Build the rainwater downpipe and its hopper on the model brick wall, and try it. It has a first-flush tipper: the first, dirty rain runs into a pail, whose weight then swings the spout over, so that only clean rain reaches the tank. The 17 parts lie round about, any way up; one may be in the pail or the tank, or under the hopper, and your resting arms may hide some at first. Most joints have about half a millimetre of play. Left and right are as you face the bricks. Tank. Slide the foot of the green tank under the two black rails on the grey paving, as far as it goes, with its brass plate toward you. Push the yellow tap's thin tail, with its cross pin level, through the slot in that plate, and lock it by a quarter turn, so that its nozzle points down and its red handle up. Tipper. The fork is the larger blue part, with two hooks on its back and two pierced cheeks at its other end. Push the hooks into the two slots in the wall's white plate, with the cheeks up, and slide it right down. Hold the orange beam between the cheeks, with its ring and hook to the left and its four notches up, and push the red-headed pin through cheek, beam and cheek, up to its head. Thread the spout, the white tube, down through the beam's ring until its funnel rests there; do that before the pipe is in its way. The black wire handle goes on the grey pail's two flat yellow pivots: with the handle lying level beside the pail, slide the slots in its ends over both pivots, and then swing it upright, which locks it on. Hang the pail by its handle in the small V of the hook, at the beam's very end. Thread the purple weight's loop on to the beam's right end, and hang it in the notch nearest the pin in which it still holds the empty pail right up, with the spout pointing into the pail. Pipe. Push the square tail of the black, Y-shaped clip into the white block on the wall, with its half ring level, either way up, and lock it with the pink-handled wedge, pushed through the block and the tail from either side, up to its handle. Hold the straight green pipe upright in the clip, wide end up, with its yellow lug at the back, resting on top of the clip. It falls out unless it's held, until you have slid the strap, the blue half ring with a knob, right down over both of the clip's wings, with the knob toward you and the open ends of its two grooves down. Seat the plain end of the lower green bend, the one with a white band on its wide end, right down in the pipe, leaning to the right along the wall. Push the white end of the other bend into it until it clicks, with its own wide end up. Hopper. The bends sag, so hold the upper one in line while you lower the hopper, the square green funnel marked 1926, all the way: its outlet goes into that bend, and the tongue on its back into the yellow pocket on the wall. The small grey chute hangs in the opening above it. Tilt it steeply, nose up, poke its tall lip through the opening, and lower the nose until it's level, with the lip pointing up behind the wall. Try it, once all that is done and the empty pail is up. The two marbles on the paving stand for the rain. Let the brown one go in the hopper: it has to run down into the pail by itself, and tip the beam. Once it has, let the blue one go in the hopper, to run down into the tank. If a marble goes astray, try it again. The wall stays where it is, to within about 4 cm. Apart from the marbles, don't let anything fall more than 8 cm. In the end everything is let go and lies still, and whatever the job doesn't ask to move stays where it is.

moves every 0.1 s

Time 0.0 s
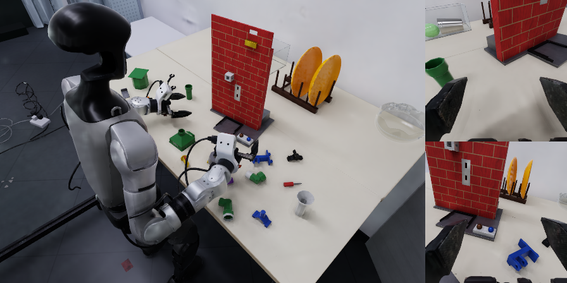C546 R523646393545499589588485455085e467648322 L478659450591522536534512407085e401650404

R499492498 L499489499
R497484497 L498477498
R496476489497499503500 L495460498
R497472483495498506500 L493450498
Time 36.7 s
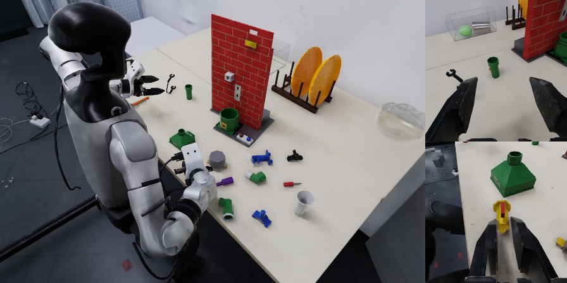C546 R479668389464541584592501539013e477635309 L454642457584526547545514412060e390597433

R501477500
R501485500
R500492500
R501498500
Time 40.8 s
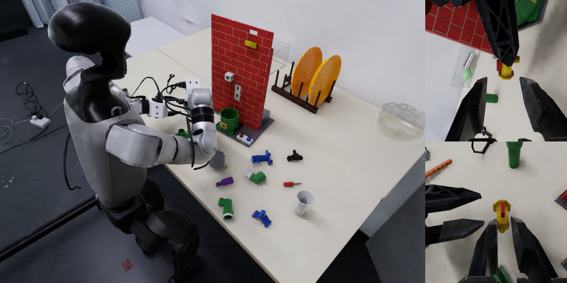C546 R478658440474568568596517520013e494630369 L473654439587526541497587451037e399616439

L507505505
L507505505
L509505505
L506504504
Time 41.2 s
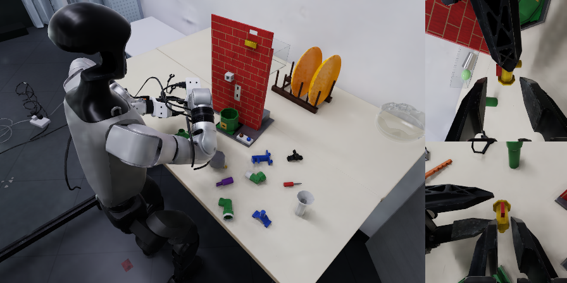C546 R478657440474568568596517520013e494630369 L476655440587527541497587451037e401618439

L505504504
L506504504
L508504505499499500500
L508504504
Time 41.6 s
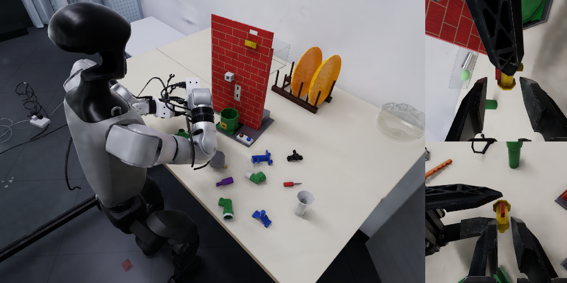C546 R478657440474568568596517520013e494630369 L478656441587527542496587451037e403619439

L505502503
L503501502
L501501502500499500464
L501501502500499500464
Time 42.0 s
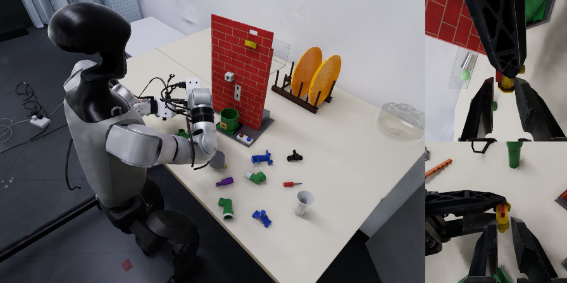C546 R478658440474569568596517520013e494630369 L479656442587527542497587451021e404620439

L501501501500499500479
L501501501499499500480
L501501501499500500480
L500501501500500500480
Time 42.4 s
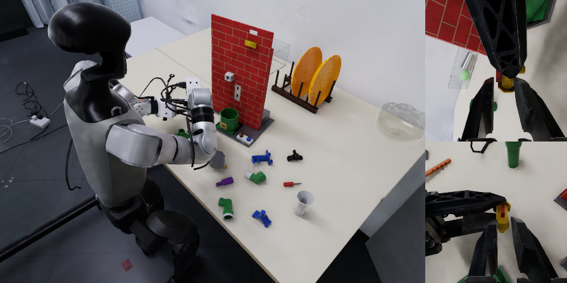C546 R478658440474569568597516520014e494630369 L479656442587527542497587450021e404620439

hold
hold
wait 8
R499500500499500500514
R499500500499500500511
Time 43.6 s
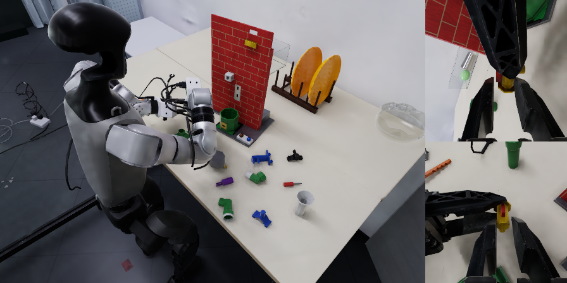C546 R478657440474568568596517520019e494630369 L479657442586527543497587451021e404620439

R500500500499500500508
R503502499 L501498498
R503502500 L501498498
R502501500 L501498498
R502501500 L501498498
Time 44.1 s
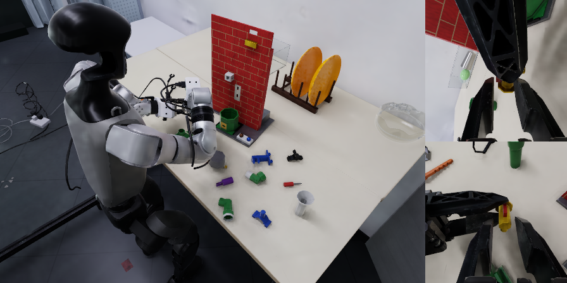C546 R478657440473569567596517520024e494630369 L479657442586527542497587451021e404620439

hold
R503495495
R505490490
R505484486
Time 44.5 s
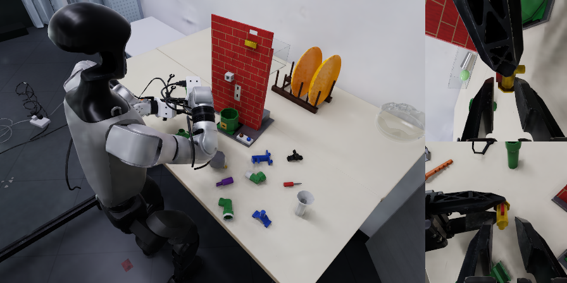C546 R479656439474569568597516520024e495630369 L479656442587527542497587450021e404620439

R505484483
R504486483
R503488484
R502493490e508495492
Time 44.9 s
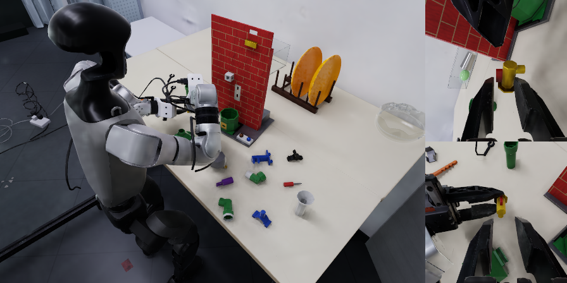C546 R481650434474569568597516520024e497629367 L479656442587527542497587450021e404620439

R500498495e507496493
R498501498
R496501500
hold
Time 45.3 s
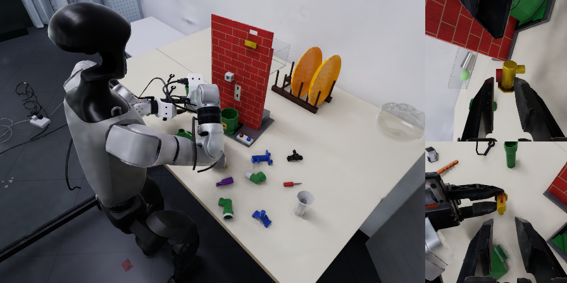C546 R481649433474569568597517520024e499628365 L479656442587527542497587450021e404620439

hold
hold
hold
hold
R507499491502503498500
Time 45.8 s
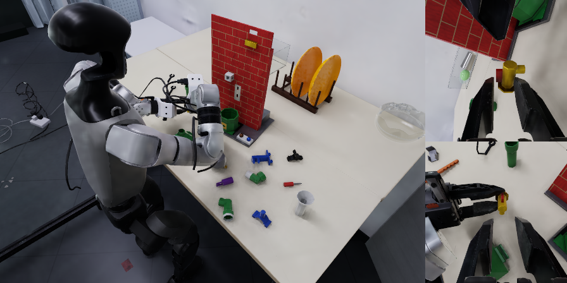C546 R481650433474569568596517520024e499628365 L479656442587527542497587450021e404620439

R514498483504507496500
R524496469507511494536
R530494461509514492536e505514451
R536492454511517490522e505509437
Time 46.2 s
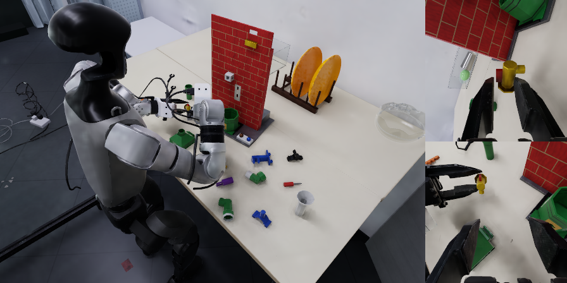C546 R491650421491566575600508505057e499634351 L479656442587527542497587450021e404620439

R534489453513517490505
R533487453514517490500
R538486453515518488500
R541485453515519487500
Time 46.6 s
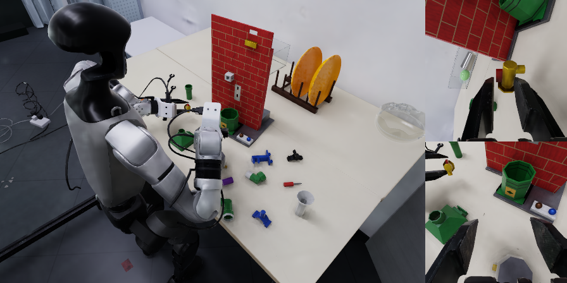C546 R503650402514556582599499483060e494635326 L479656442587527542497587450021e404620439

R543483453515519485500
R543481453514519484500e458487446
R544482451513519484500e455487457
R541483454512517485500
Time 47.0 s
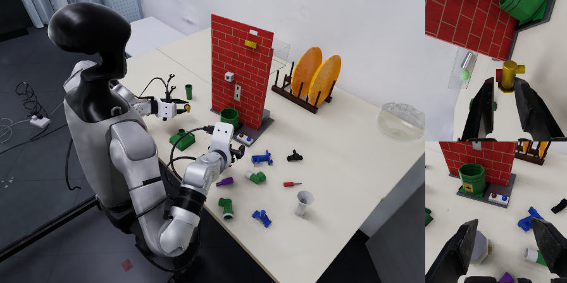C546 R515648387537542583592492462060e481632308 L479656442587527542497587450021e404620439

R540485455511516486500
R531490464508513489500
R523494471505510491500
R511498483501505495500
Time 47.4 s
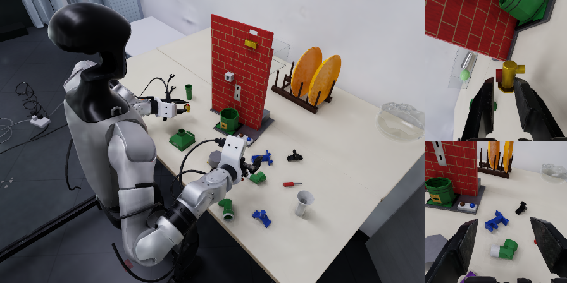C546 R528643375556524579583487445060e470633304 L479656442587527542497587450021e404620439

R504501490499502498500
R500502495
R500504495
R499504496 L509496493498504502490
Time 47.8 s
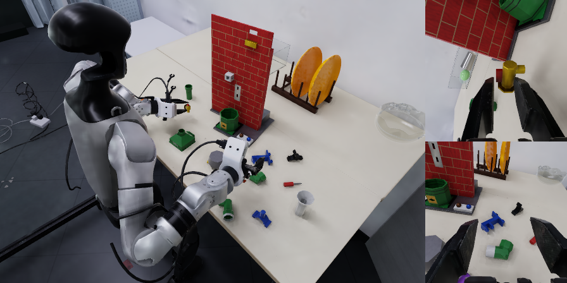C546 R529643374557523579582487444060e470633304 L479656442587527542497587450021e404620439

R499504496 L518492486497509503490
R499503497 L529487472496517506490
R499501498 L536485462495523508490
L538484452496529511490
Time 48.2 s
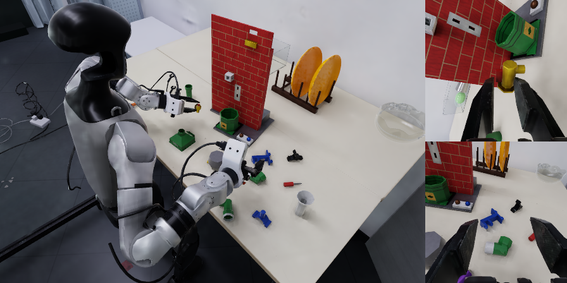C546 R528644373557525578582486444060e469632304 L491649432592533521481585450021e411617442

L535487447498533514490
L529493447503535516490
L524498449508536516490
L517507457513534517490
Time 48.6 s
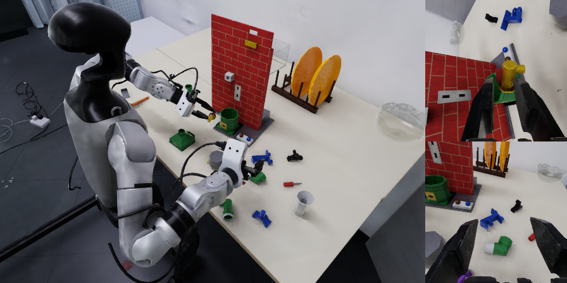C546 R528644373557525578582486444060e469632304 L502645413585549483448580470021e425611443

L513513465516532518490
L508521478521528519490
L505525487524526519490
L502528499527523520490
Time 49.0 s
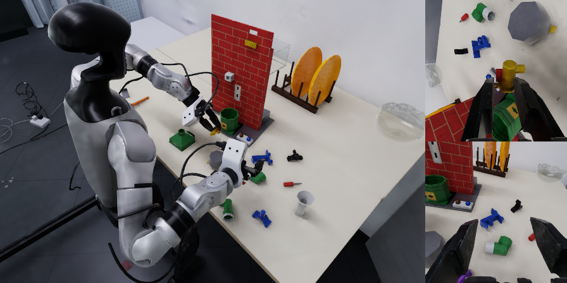C546 R528644373557525578582486444060e469632304 L504652403562572470427568512021e438606440

L501528508529520521490
L500525517532516521490
L499523523533513521490
L499516529534509520490e529495474
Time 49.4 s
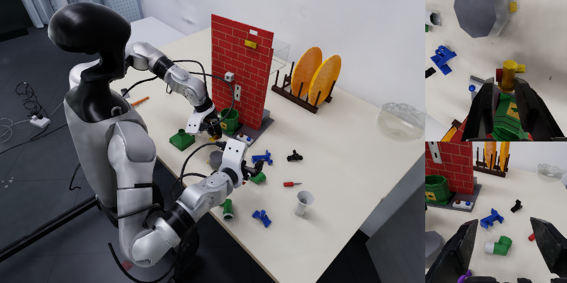C546 R528644373557525578582486444060e469632304 L504661406536593490421535550021e450602432

Re503496498 L499510532534507520490
Re503496498 L503506532528504515490
L505504530522502511490
L507505526513500506490
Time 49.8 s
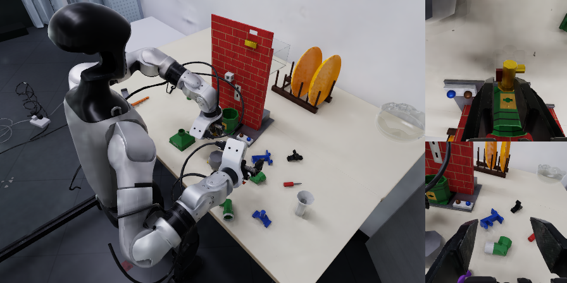C546 R528643373557525578582485445060e469631303 L504664413518597517422504562020e458602424

L509504521508499502490
L507501515504499500490
L504500509
L503499504
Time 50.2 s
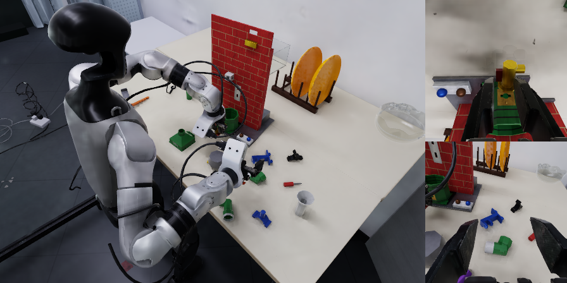C546 R528644373557525578582486444060e469631303 L505665417517596520422501563020e459604422

L502499504
L502499503
L502499503
L502499503
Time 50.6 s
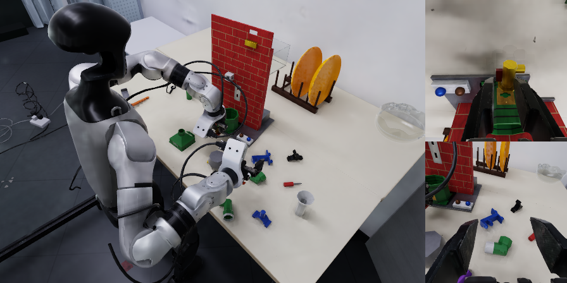C546 R528643373557525578582486444060e469631303 L506666418517596521422500562020e459604422

L501499501
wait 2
L501499501
L501498501500499501490
L502498501
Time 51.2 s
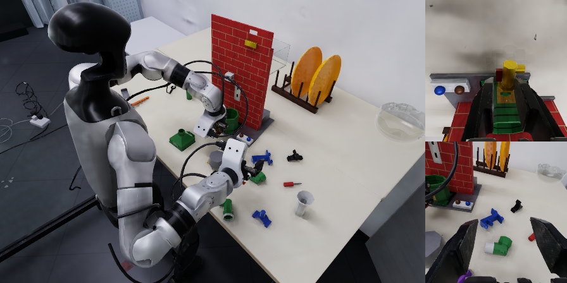C546 R528643373557525578582486444060e469631303 L506665418517596522421500562020e459604422

L501498501
L501498501499499501490
L501498501
L502498502499498501490
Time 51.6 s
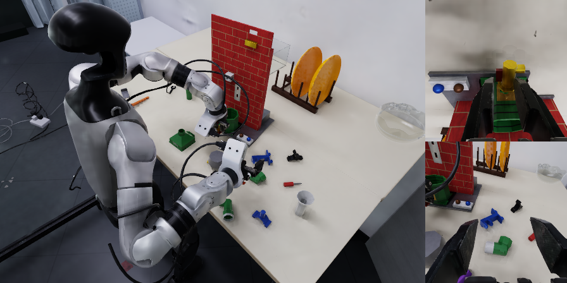C546 R528644373557525578582486444060e469631303 L507665419516596522421499561020e460604421

L502498501
L501498500
hold
hold
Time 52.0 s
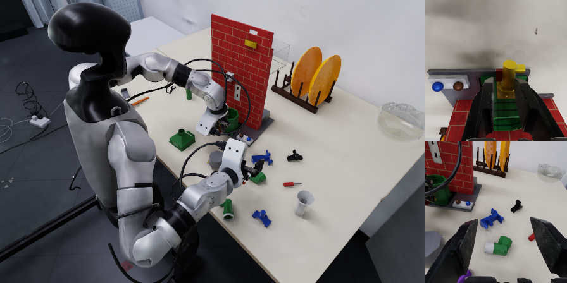C546 R528644373557525578582486444060e469631303 L507665419515596522420499560020e460604420

hold
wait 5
L500500501
hold
L501500501499500500490
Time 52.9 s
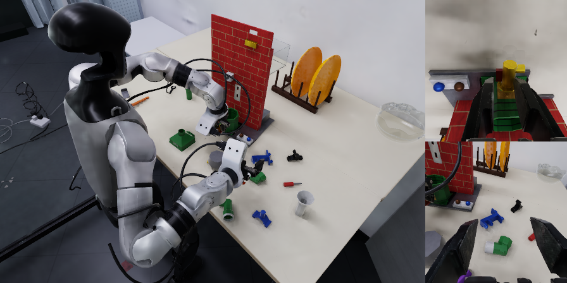C546 R528644373557525578582486444060e469631303 L507664419515597521420499561020e460604420

hold
hold
L501501500
hold
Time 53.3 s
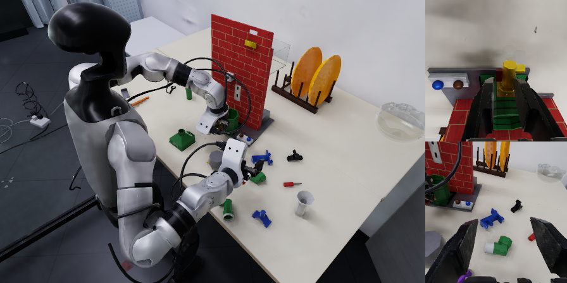C546 R528644373557525578582486444060e469631303 L507664419515597521420499560020e460604420

L501501501
L501502501
L501501502
L502501503
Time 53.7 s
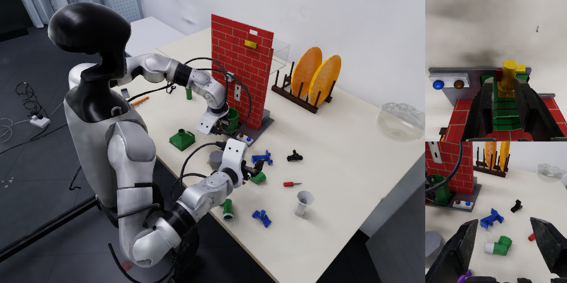C546 R528644373557525578582486444060e469631303 L508664419515597520420499560020e460604420

L501501503
L501501503
L501500503
L502500503
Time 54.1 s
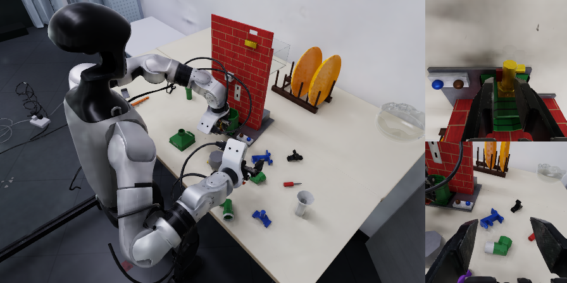C546 R528644373557525578582486444060e469631303 L508664420515597520420499561020e461605419

L502500503
L502500504
L502500503
L502500503
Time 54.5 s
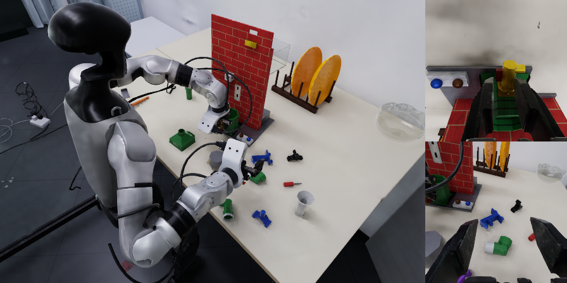C546 R528644373557525578582486444060e469631303 L508664420514597520420499560020e461605419

L501500503
L501500502
L501500502
L501500503
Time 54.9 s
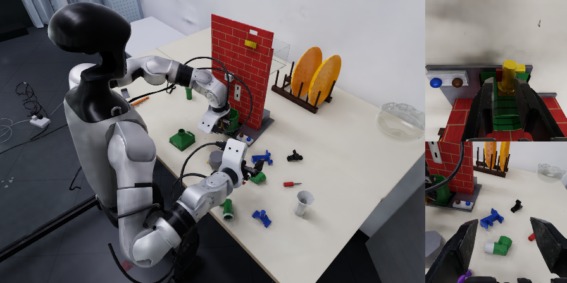C546 R528644373557525578582486444060e469631303 L509665421515597520420500560020e461606418

L501500503
L501500502
hold
hold
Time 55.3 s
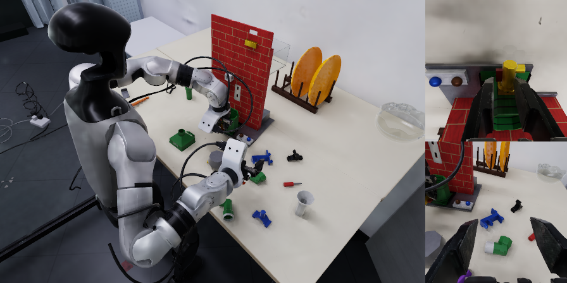C546 R528644373557525578582486444060e469631303 L509665421515597520420500560020e461606418

hold
hold
L500500500498500498490
L500500499496500495490
L500500498494500492490
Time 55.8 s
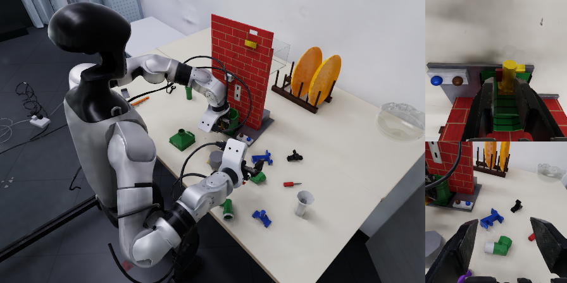C546 R528644373557525578582486444060e469631303 L509665421517597518420503560020e460605420

L501499499493500490490
L501499498492500489490
L501500498492500488490
L501499497490500486490
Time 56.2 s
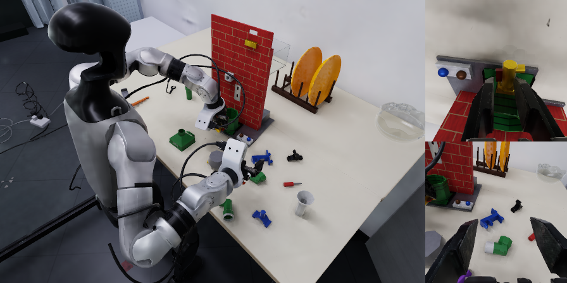C546 R528644373557525578582486444060e469631303 L509664421531595508422521559021e454604428

L501499498489500485490
L501499497488500484490
L501498497488500484490
L501498497488501484490
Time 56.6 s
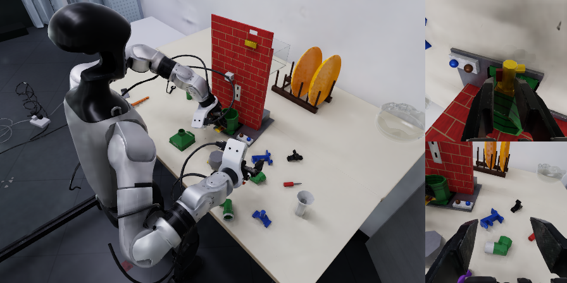C546 R528644373557525578582486444060e469631303 L509664421549587494428544554021e447605435

L500498497488501484490
L500498497488501484490
L500498497488500485490
L500498497488500485490
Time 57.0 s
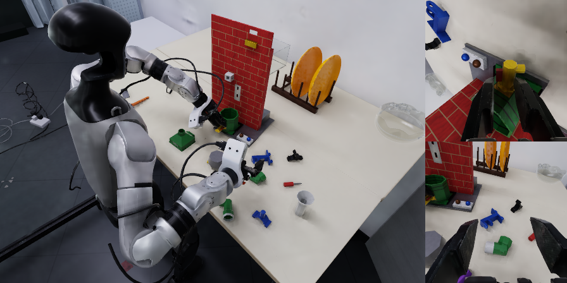C546 R528644373557525578582486444060e469631303 L509664421563576484437562547021e441608439

L500498497488500485490
L500498497488501485490
L500498497488501485490
L500498497488501486490
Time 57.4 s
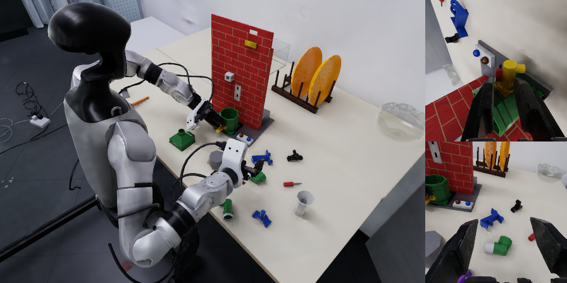C546 R528644373557525578582486444060e469631303 L509664421577558473452580535021e436613441

L500498497489501487490
L499498497493501492490
L499499497497500497490
L500499497
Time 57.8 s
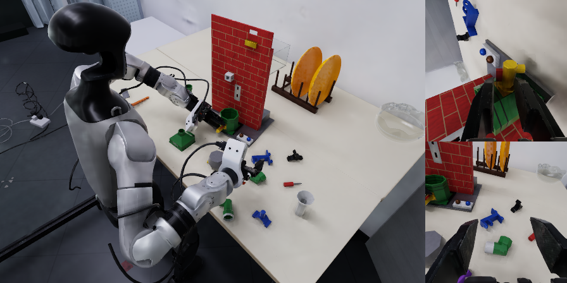C546 R528644373557525578582486444060e469631303 L509663421582549470459586530021e434615441

L500499498
hold
L500499499499500500514
L500499499499500500512
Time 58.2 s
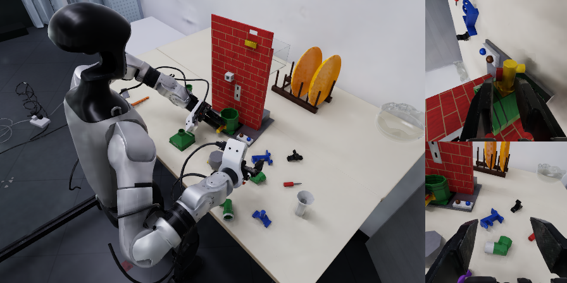C546 R528644373557525578582486444060e469631303 L509664421582549470459586529027e434615441

L500499499499500500509
hold
hold
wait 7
L492495503
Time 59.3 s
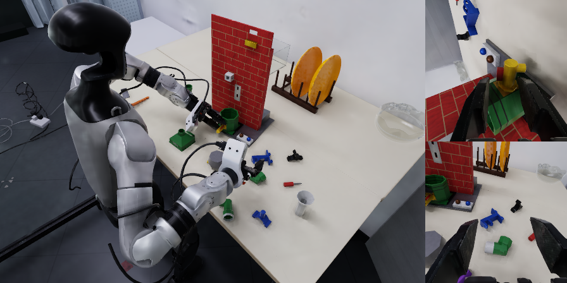C546 R528644373557525578582486444060e469631303 L508663422582549470459586529031e433615441

L484490506
L482481503496499499500
L485475497493499497500
R497502502503506501500 L496461489482494493500
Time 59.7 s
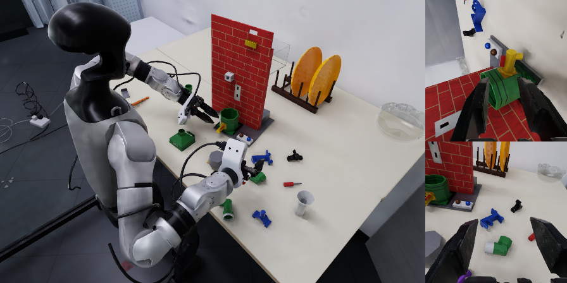C546 R528644372558525578581486443060e469632304 L502657424584546470460589522031e426612443

R495505504506512503500 L505451482474489489500
R494506507511520508467 L508445479467486487529
R496506509513525511467 L506443481465485488529
R496509515515525519481 L499444486463486490516
